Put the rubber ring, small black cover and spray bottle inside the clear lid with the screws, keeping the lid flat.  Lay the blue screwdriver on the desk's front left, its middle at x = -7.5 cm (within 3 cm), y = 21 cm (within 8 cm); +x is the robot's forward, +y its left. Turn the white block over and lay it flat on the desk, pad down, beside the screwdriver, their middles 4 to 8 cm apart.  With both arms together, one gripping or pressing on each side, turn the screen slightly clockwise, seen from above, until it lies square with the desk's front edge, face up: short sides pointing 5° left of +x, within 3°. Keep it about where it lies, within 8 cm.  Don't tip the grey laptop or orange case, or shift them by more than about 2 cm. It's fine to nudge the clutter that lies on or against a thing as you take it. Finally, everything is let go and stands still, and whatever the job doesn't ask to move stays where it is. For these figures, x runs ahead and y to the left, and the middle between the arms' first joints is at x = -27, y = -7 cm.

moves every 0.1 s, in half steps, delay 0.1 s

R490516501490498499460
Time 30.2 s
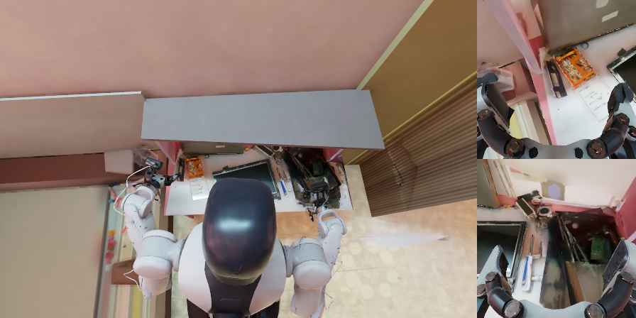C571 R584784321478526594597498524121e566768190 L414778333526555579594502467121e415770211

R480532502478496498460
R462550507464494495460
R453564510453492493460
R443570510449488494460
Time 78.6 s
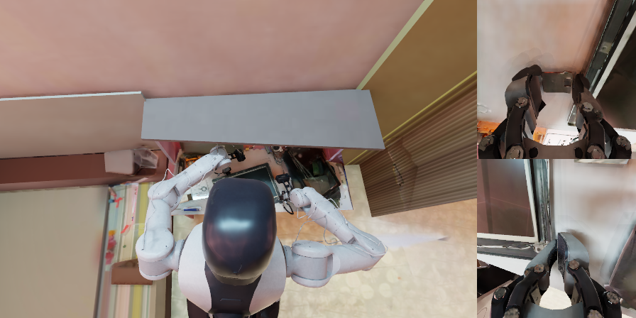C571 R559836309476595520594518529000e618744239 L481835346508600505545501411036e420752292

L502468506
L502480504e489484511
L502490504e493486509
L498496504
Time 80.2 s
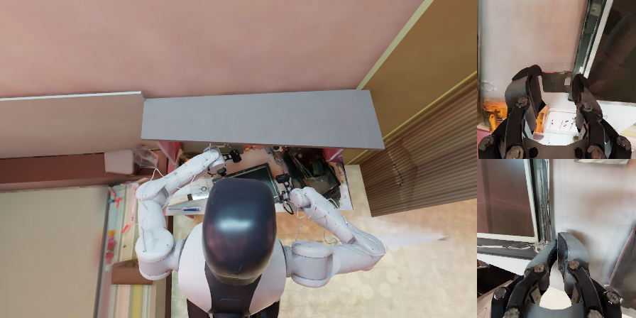C571 R559836309476595520594518529000e618744239 L473827342510599505539501408036e407748290

L399504441500518498490e398464454
L400504445500518500490
L410506449500514500490
L441524464500510500490
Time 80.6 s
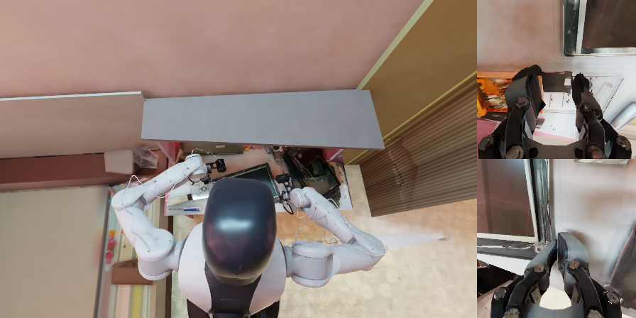C571 R559836309476595520594518529000e618744239 L454827331512599504528501404036e389743282

L468540480
L489538489
L494532494
L500518498
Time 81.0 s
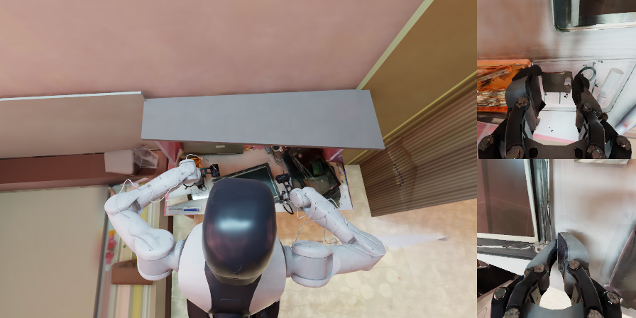C571 R559836309476595520594518529000e618744239 L448833328512599504525501403036e384742277

L500508496
hold
hold
L500502500500500502514
L500502500500500502507
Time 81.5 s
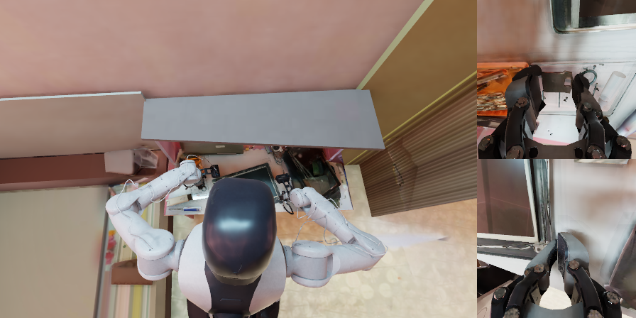C571 R559836309476595520594518529000e618744239 L448835327512599504525501403036e385743277

L500502498500502500505
L500500500
hold
hold
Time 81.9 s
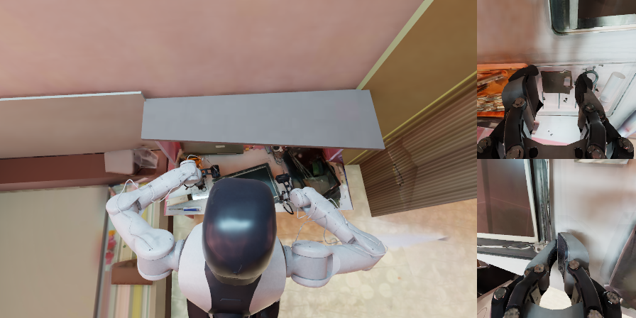C571 R559836309476595520594518529000e618744239 L448835327512599504524501403043e384743277

L502478498500494498500
L504454498500490498500
L514460495501470492460
L523476490501448486460
L524492476499442482472
